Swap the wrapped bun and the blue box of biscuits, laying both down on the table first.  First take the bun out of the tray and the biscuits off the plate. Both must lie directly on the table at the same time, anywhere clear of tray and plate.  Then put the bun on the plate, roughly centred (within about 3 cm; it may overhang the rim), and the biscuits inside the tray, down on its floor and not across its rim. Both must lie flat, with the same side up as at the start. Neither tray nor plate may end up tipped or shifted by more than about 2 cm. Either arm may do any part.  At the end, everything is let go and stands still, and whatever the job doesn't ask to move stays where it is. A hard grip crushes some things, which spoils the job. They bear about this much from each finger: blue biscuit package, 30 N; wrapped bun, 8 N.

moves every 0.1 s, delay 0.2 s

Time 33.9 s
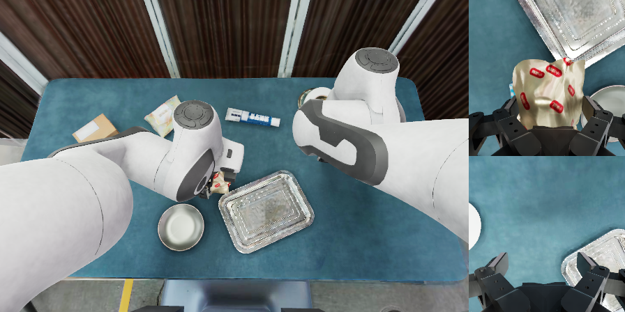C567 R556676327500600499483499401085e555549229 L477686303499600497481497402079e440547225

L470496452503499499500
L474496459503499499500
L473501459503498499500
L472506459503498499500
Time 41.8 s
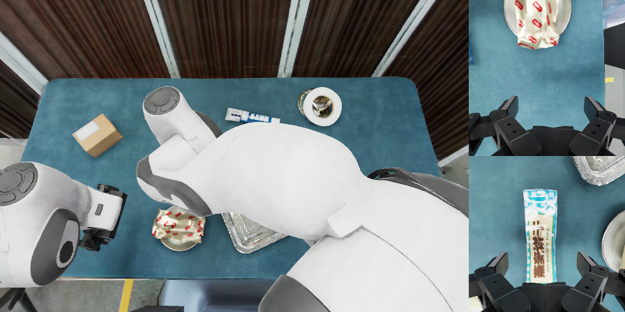C567 R462691320499600501483500401085e528563245 L420675276500600500484500401085e424545180

R492511505
R494510506
R495508506
R495508506
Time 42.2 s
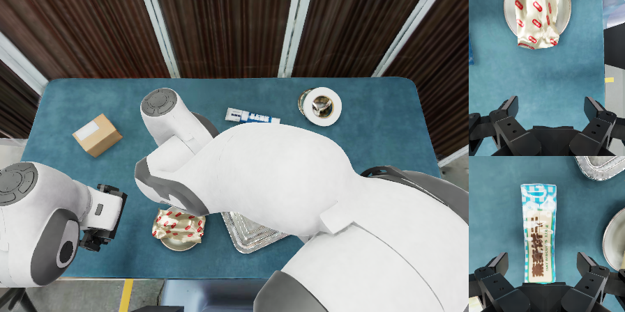C567 R461692320499600500483500401085e527564246 L420676276500600500484500401085e424545180

R496508505
R496507505
R497506504
R499503502
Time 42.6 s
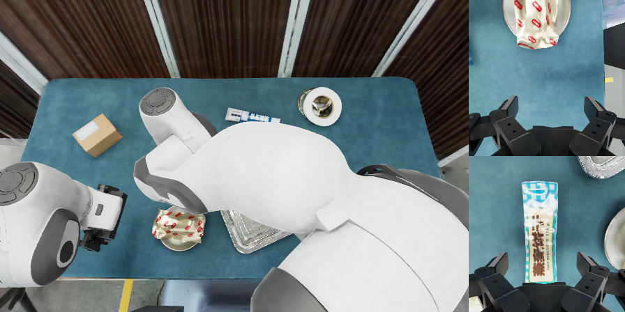C567 R460693321499600500483500401085e526565247 L420676276500600500484500401085e424545180

hold
hold
R501498499
R501498499
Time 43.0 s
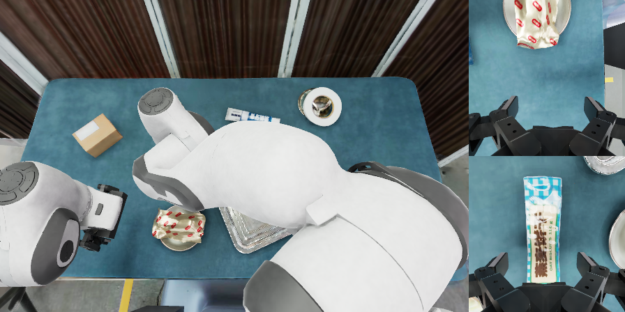C567 R460695322500600499483499401085e525567248 L420676276500600500484500401085e424545180

R501498499
R501498499
R501498499
R501498499
R501498499
R501498499
R497501501
R494504503
R494515503
R494526503
R495531503
R495533504
R495528504501499501500
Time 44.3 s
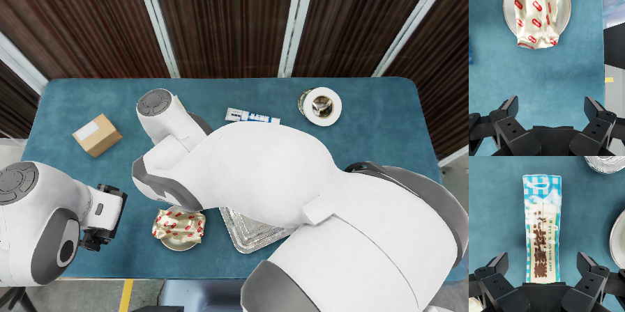C567 R460698321501600499484499401085e524568249 L420676276500600500484500401085e424545180

R496523503
R496516504
R495511504502500502500
R495508505502500502500
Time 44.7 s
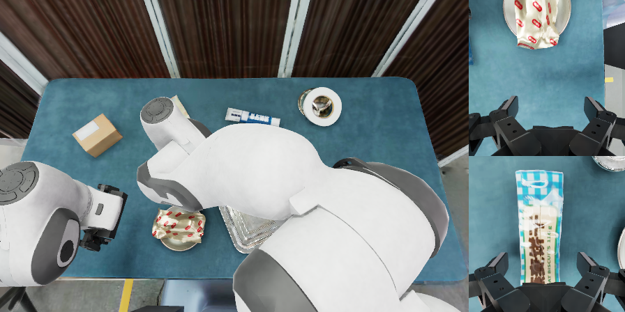C567 R460703320502600498485498401085e523571251 L420676276500600500483500401085e424545180

R495507505502500502500
R495507505502500502460
R495507504502500502460
R496506503501500502462
